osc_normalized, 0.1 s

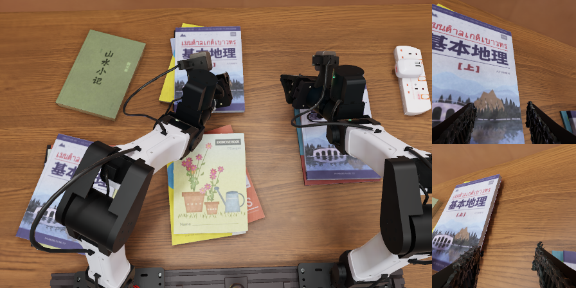R 457 -163 113, 76 42 -50, 21 -88 -43, 44. L 469 20 105, 80 -31 -51, -7 -90 44, 44. Camera 32 35 897, 32 -1 -95, -3 -100 0

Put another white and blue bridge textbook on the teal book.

[0.068, 0.119, 0.006, 0.000, 0.000, 0.000, 0.04, 0.068, 0.119, 0.005, 0.000, -0.001, -0.005, 0.03]
